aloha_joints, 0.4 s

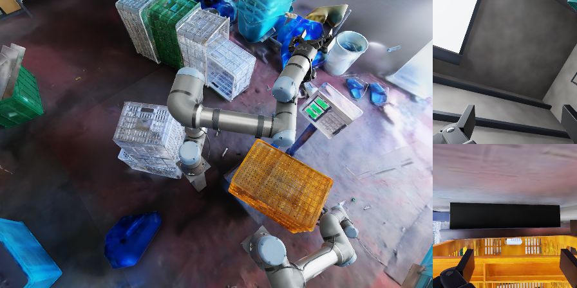R joints -111 -202 -26 -106 139 20, 531 -446 107, -28 92 -29, -96 -29 1, 88. L joints 38 -89 87 -193 -21 169, 588 185 1281, 95 31 9, -25 87 -41, 87. Camera -159 -108 1814, 27 31 -91, 76 -65 0
[0.664, -1.556, 1.519, -3.364, -0.362, 2.942, 1.00, -1.942, -3.530, -0.445, -1.854, 2.428, 0.342, 1.00]

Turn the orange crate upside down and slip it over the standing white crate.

[0.698, -1.691, 1.840, -3.385, -0.524, 3.053, 1.00, -1.942, -3.530, -0.445, -1.854, 2.428, 0.342, 1.00]
